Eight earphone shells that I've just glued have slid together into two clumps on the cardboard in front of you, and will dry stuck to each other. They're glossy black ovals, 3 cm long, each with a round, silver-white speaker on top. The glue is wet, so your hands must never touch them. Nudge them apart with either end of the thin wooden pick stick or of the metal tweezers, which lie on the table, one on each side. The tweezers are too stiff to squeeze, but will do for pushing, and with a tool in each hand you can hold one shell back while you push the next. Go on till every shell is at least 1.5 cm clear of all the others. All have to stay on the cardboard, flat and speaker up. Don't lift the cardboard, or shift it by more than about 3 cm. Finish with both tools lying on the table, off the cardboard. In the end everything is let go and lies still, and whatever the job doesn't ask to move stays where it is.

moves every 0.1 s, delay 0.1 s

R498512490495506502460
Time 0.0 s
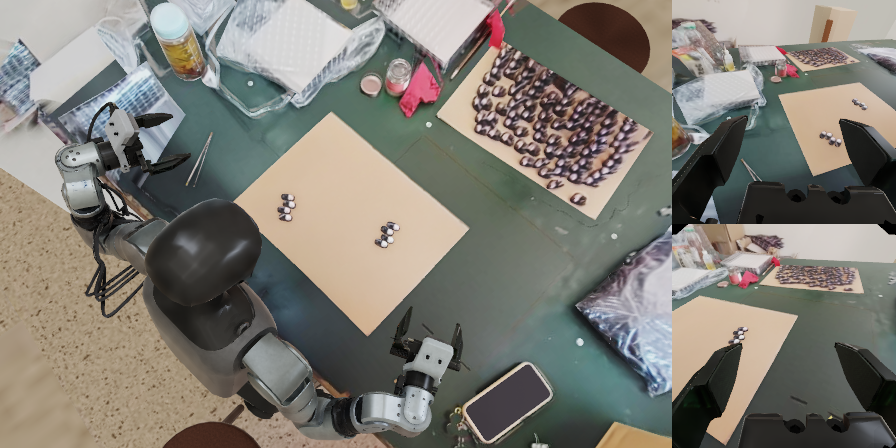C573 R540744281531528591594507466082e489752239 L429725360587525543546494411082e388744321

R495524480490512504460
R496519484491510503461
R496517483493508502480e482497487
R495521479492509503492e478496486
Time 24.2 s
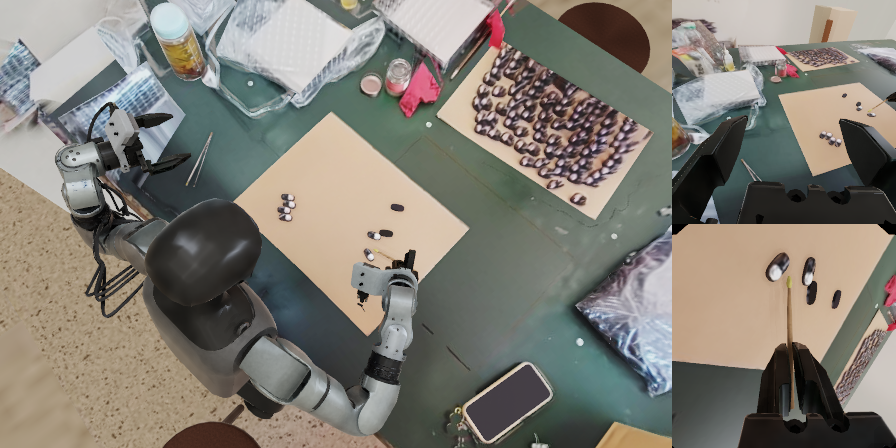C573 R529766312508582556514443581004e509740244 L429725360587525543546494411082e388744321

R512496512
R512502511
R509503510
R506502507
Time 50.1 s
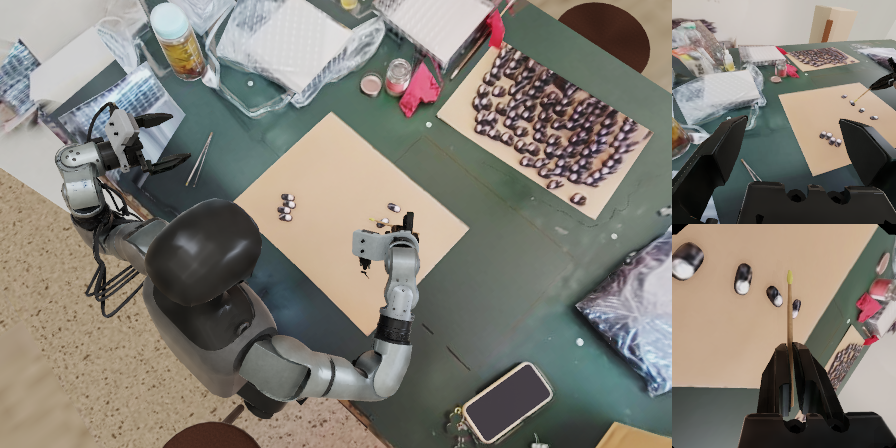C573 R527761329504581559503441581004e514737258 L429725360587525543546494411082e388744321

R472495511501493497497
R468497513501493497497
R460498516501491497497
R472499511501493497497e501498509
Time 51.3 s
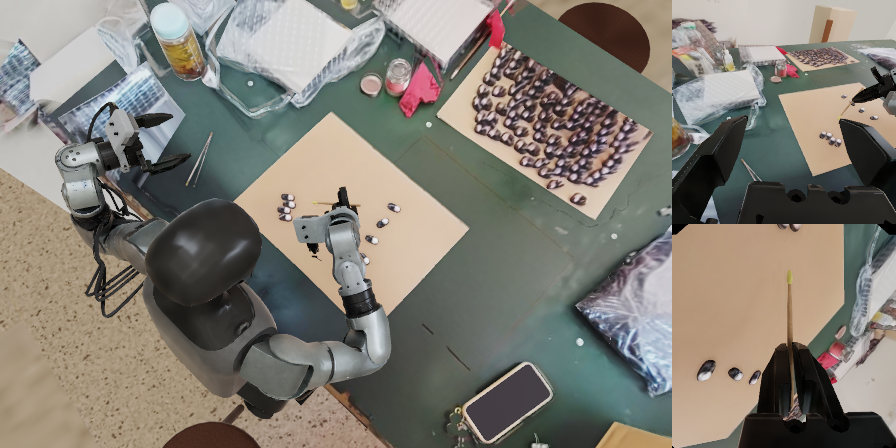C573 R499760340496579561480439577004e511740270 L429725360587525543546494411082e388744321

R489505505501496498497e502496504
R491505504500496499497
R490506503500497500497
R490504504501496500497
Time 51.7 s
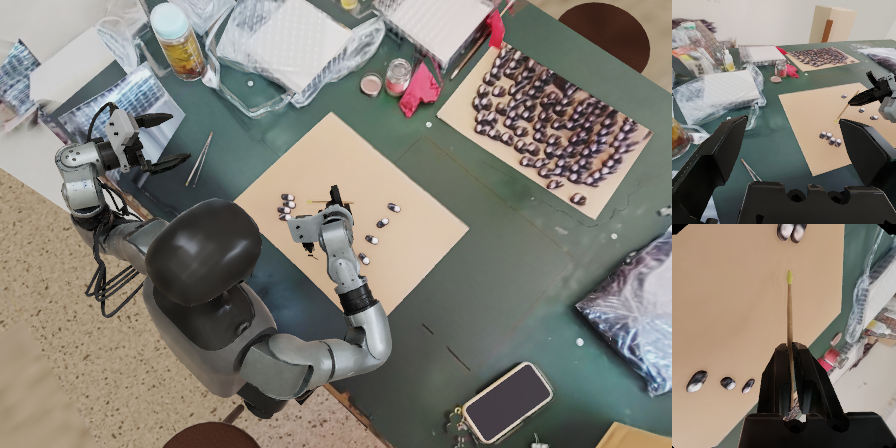C573 R496762342496578562475439575004e511740271 L429725360587525543546494411082e388744321

R490504504501496499497
R493503503501497499497
R494501503
R497500502
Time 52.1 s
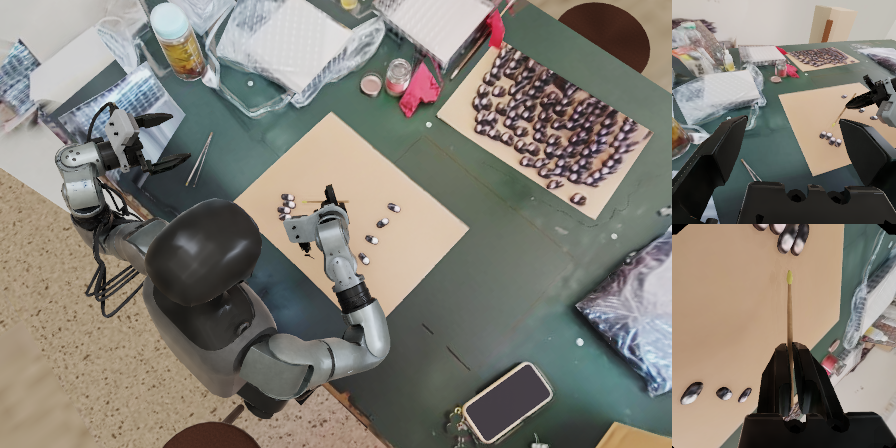C573 R494764343494578562473439574004e510740272 L429725360587525543546494411082e388744321

R498500501
R498499501
R498499501
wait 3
R499502500
R499504500
R500506500
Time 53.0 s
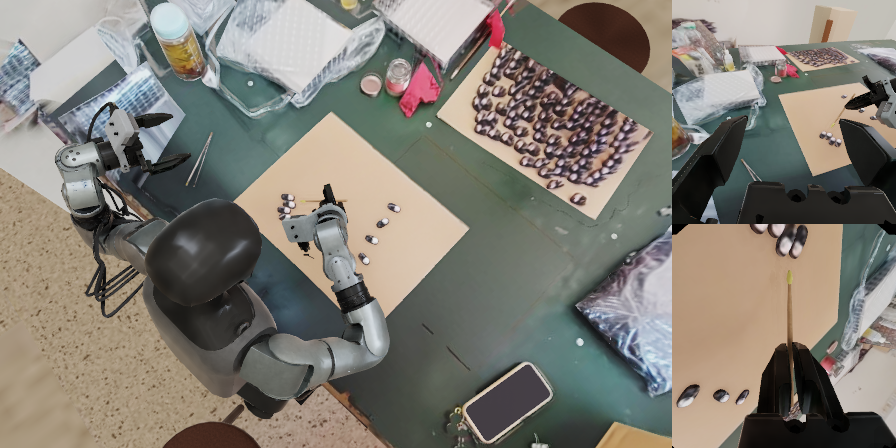C573 R493764343494578562472439574004e510740272 L429725360587525543546494411082e388744321

R501509499
R501509499
R501509499
R500508499
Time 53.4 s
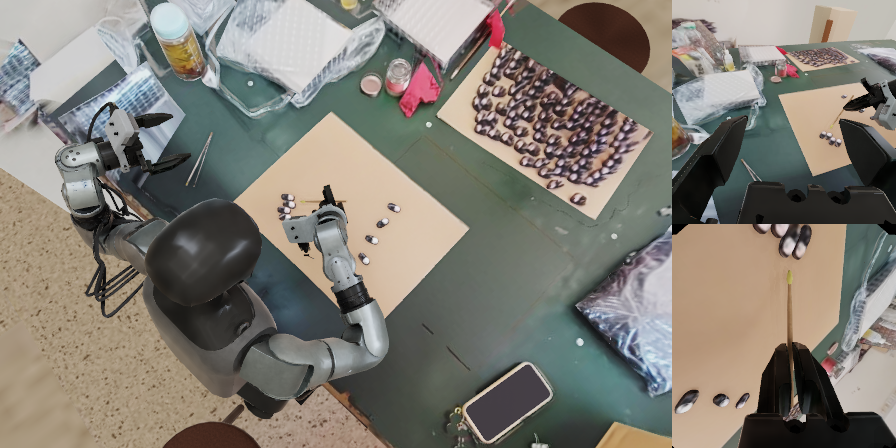C573 R493765344494577563472438573004e510741272 L429725360587525543546494411082e388744321

R500507498
R500507499
R500507499
R501507499
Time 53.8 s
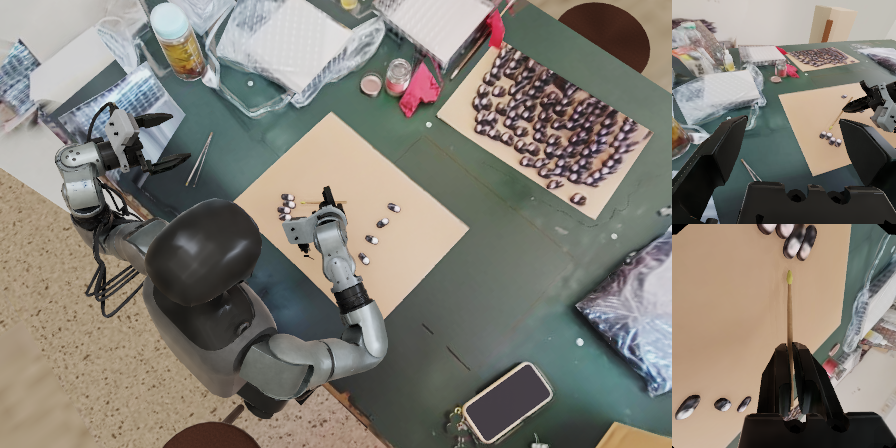C573 R493767344494577563472438573004e510741271 L429725360587525543546494411082e388744321

R500507498
R500507498
R500507498
R500500500500500500497
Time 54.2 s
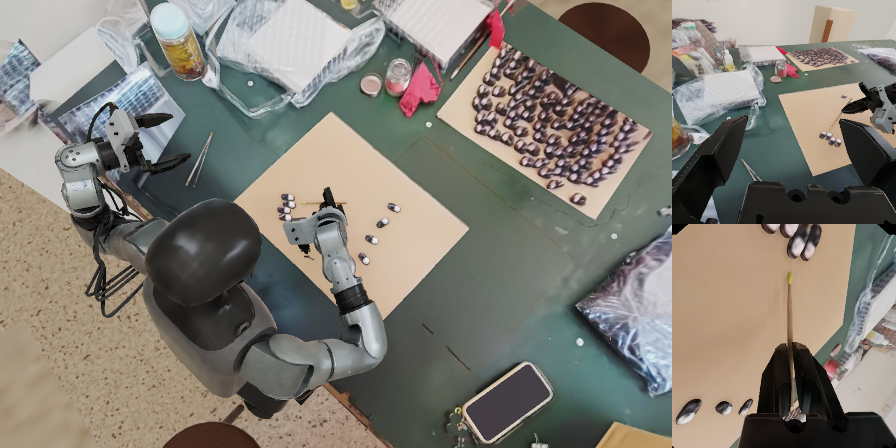C573 R493768344494577563472438573004e509742271 L429725360587525543546494411082e388744321

hold
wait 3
R494500501
R488500501
R486500502
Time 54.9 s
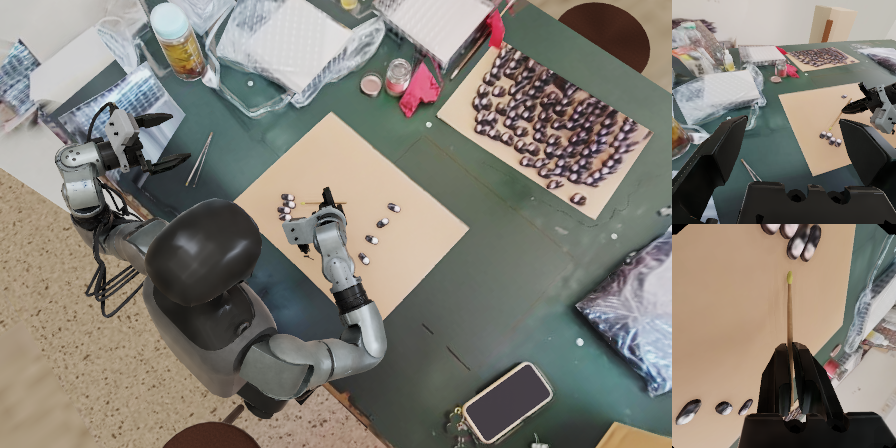C573 R493768344494577563472438573004e509742271 L429725360587525543546494411082e388744321

R488500503
R493501502
R494501502
R495501502
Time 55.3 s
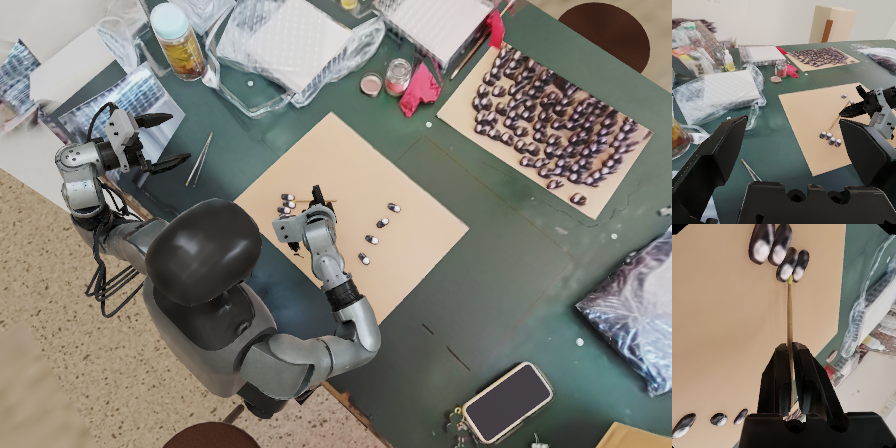C573 R488768345493577563472438573004e507743273 L429725360587525543546494411082e388744321

R493500502
R494501502
R493501502
R493501502
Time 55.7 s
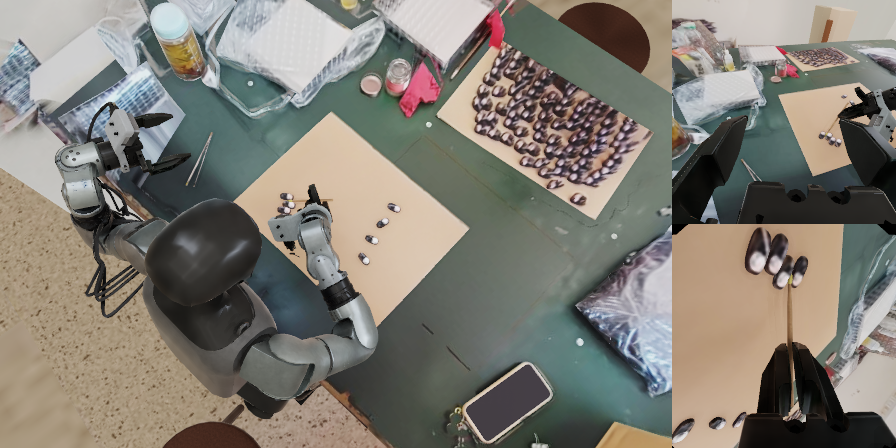C573 R485768345493577563472438573004e506744275 L429725360587525543546494411082e388744321

R496501502
hold
hold
hold
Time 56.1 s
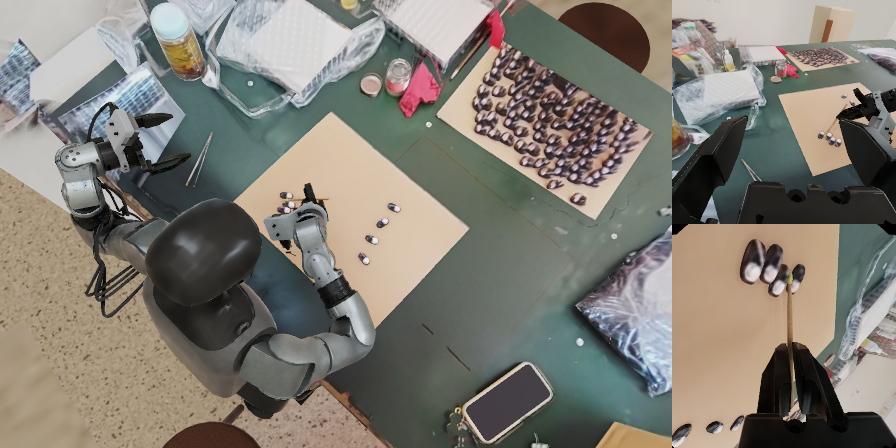C573 R484768346494577563471438573004e505744276 L429725360587525543546494411082e388744321

hold
R498500500
R496500501
R498500505
R502500510
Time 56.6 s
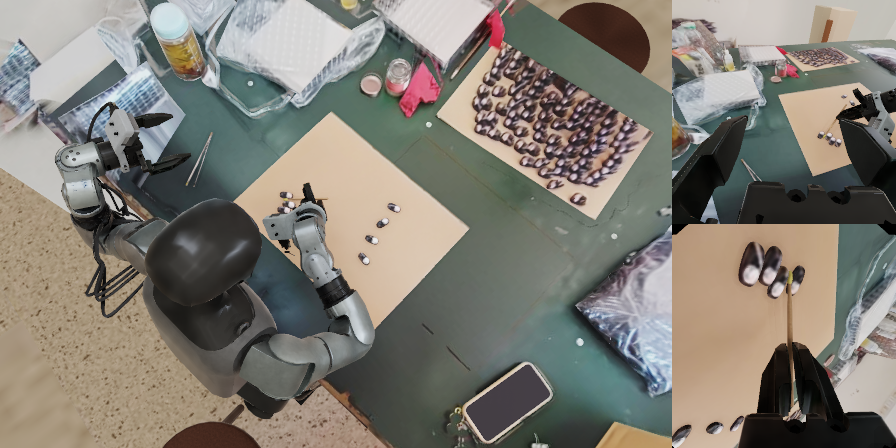C573 R483768346494577563472438573004e504744276 L429725360587525543546494411082e388744321

R504500513
R503500514
R503500514
R504500514
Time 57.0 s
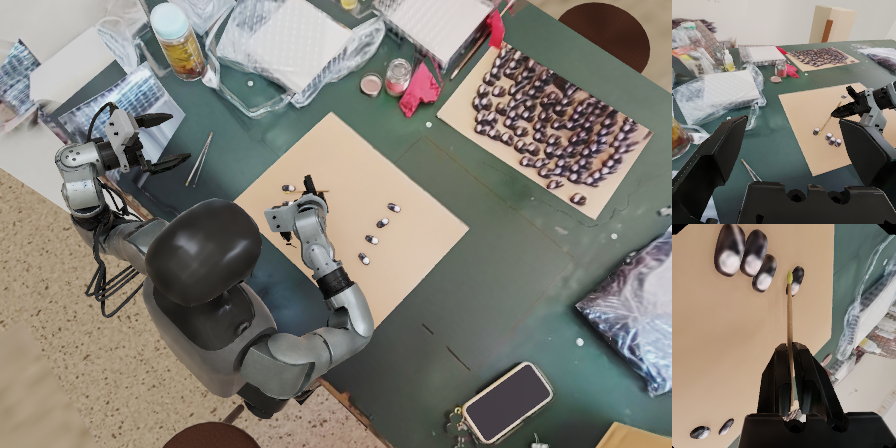C573 R484768351495577563471438573004e504743280 L429725360587525543546494411082e388744321

R503501514
R503500514
R503500514
R504500514
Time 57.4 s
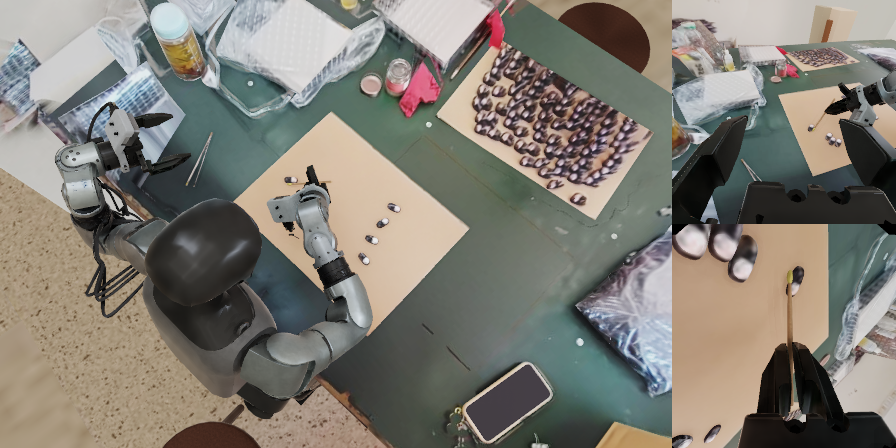C573 R486768355495577563471438573004e503741283 L429725360587525543546494411082e388744321

R502498505
R500497496
R499489491
R501483490
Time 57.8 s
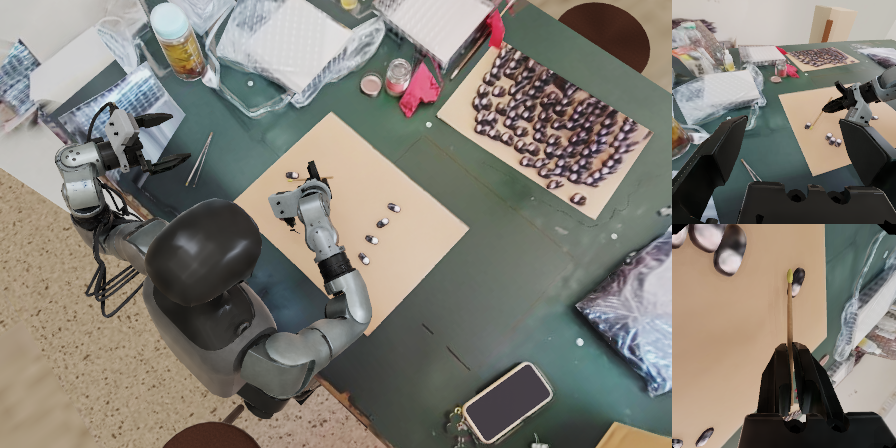C573 R486768357495578563470439573004e503740284 L429725360587525543546494411082e388744321

R506487480
R510494469
R508498475
R505495475
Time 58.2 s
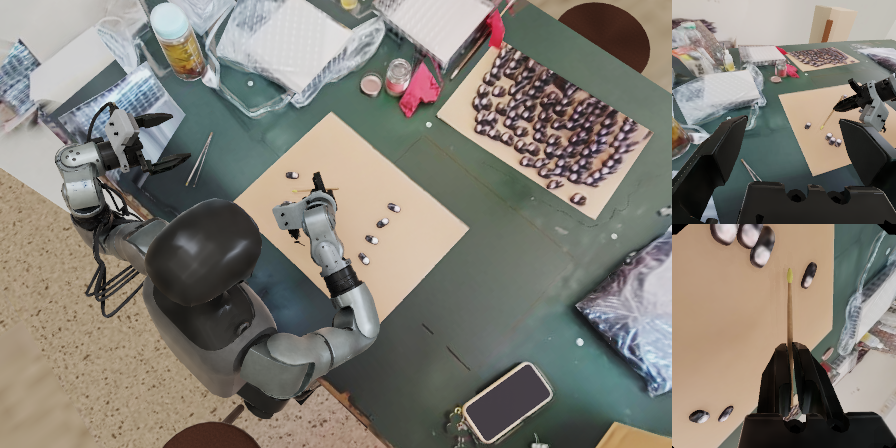C573 R489765349496578562471439574004e507741278 L429725360587525543546494411082e388744321

R506497473
R507499475
R501502488
R498508497
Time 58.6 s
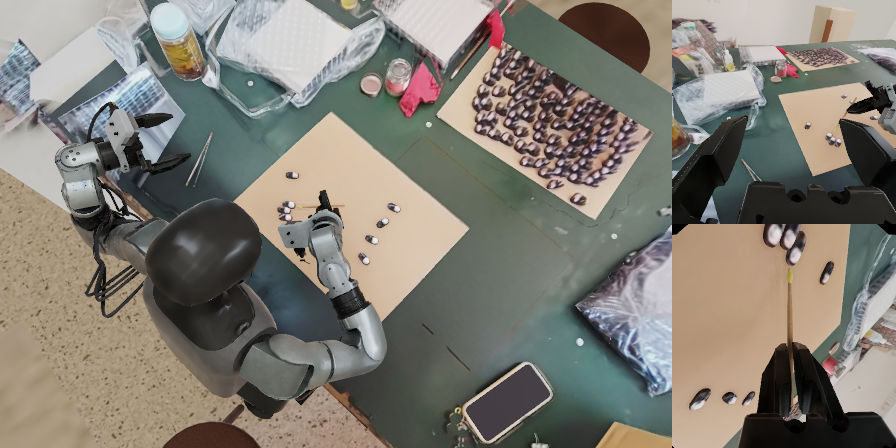C573 R491765341495578563471439574004e509742270 L429725360587525543546494411082e388744321

R499510499
R500510499
R496506500
R493503501
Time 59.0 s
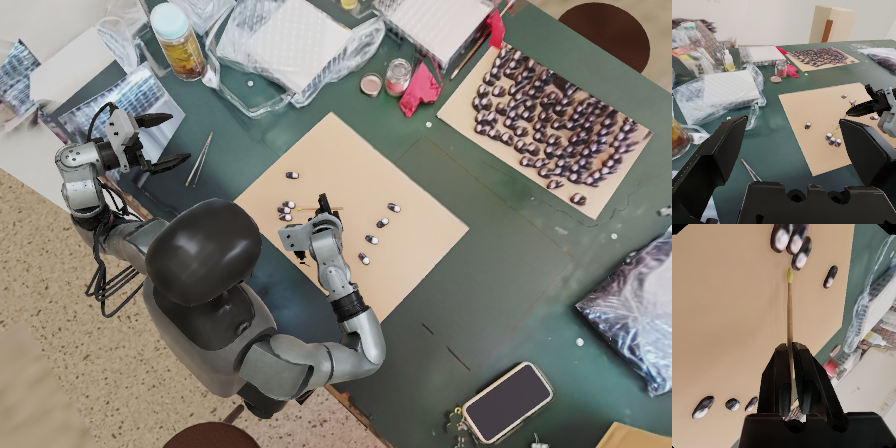C573 R491768340494577563471438573004e509743269 L429725360587525543546494411082e388744321

R491502501
R492502501
R494501501
R495501501
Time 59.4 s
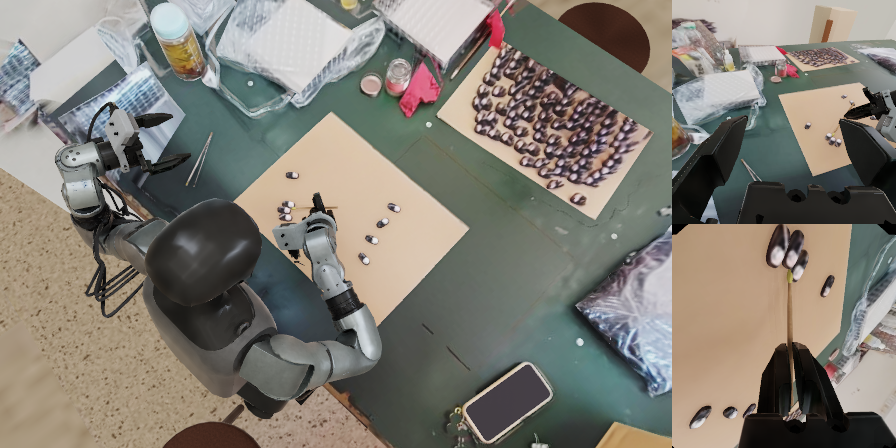C573 R488768341493577563472438573004e507744270 L429725360587525543546494411082e388744321

R495500501
R495500501
R494500501
R493500501
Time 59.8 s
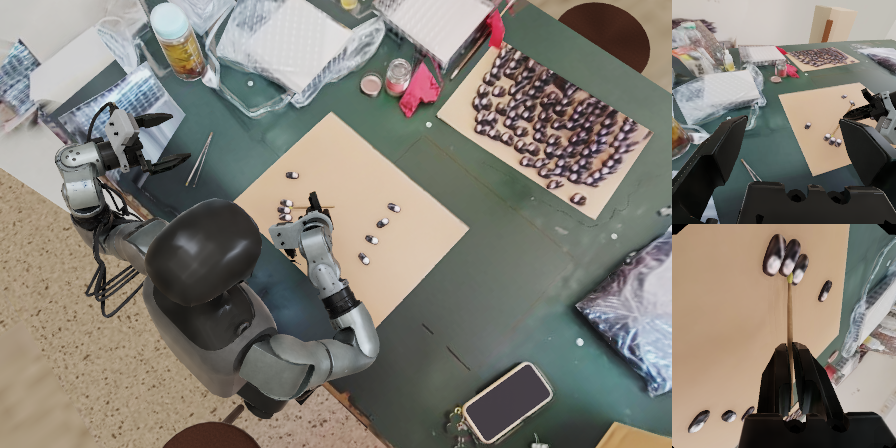C573 R486768341494577563472438573004e506745271 L429725360587525543546494411082e388744321

R494500501
R497500501
hold
hold
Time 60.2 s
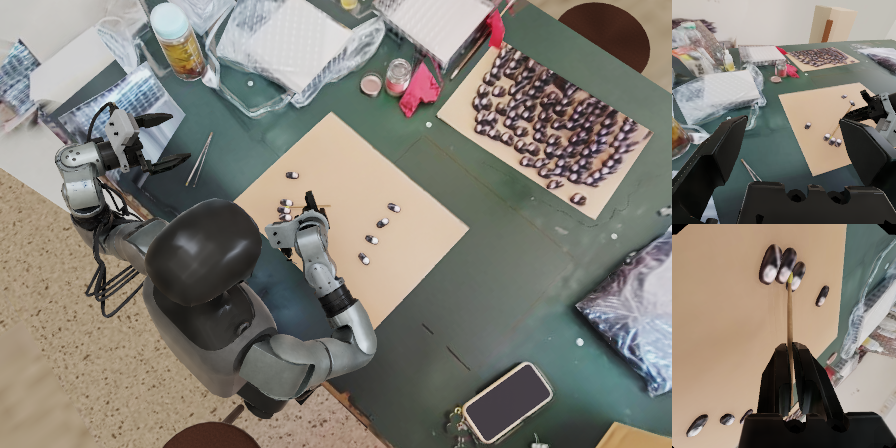C573 R485768342494577563472438573004e505745272 L429725360587525543546494411082e388744321

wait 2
R497500501
R495501502
R498501505
R502500508
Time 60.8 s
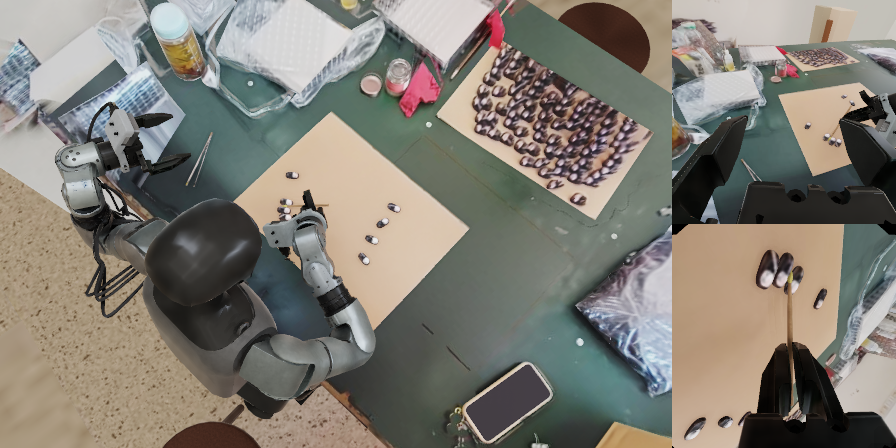C573 R483768342494577563471438573004e505745273 L429725360587525543546494411082e388744321

R504500510
R503500511
R503500511
R503500511
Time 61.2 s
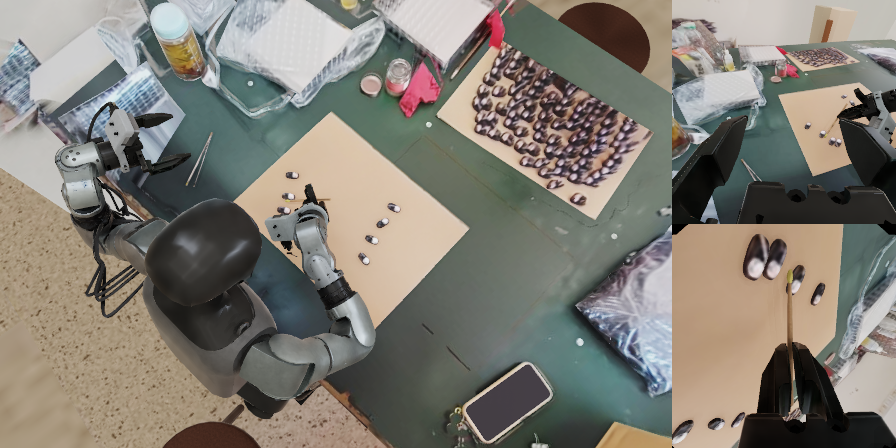C573 R485768346495577563471438573004e505744275 L429725360587525543546494411082e388744321

R501499503
R499497496
R500489491
R503483491
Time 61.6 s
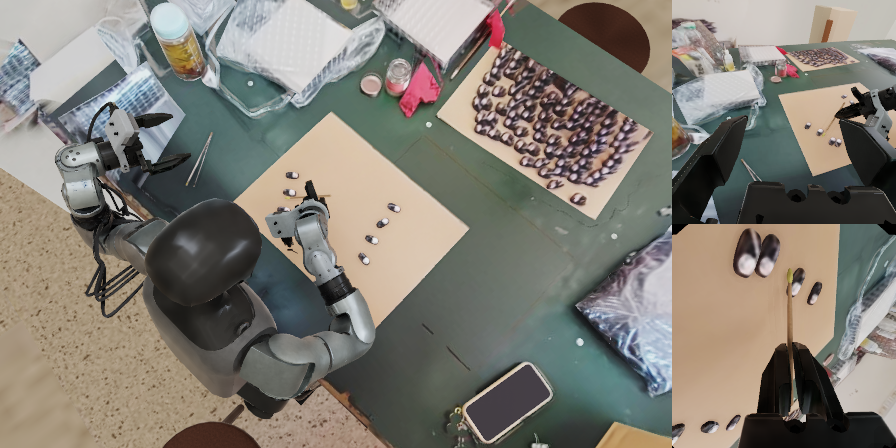C573 R485768347494578563471438573004e505744276 L429725360587525543546494411082e388744321

R508488487
R511495483
R513500479
R511499479
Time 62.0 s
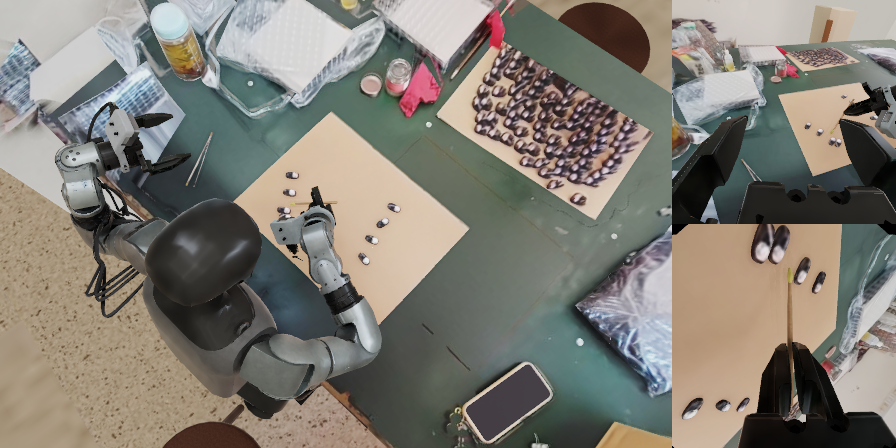C573 R489765342495578563471439574004e507743272 L429725360587525543546494411082e388744321

R506503487
R501508495
R498510500
R500510499
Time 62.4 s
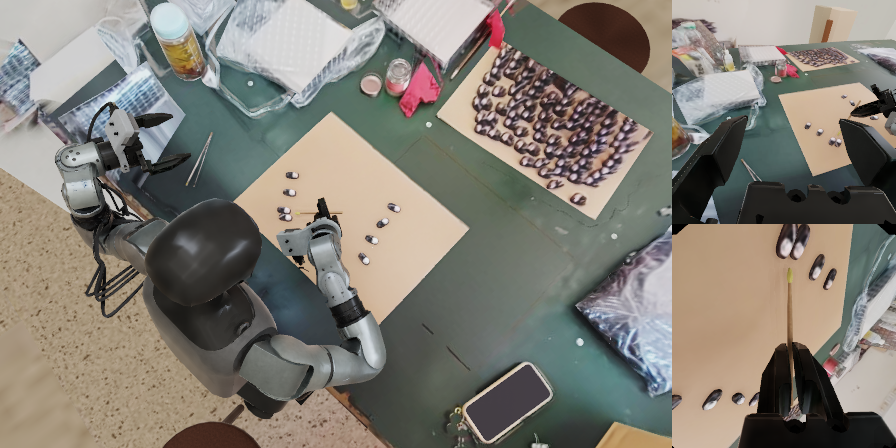C573 R491766338494577563472438573004e509743266 L429725360587525543546494411082e388744321

R496506499
R493503500
R491502500
R491502500
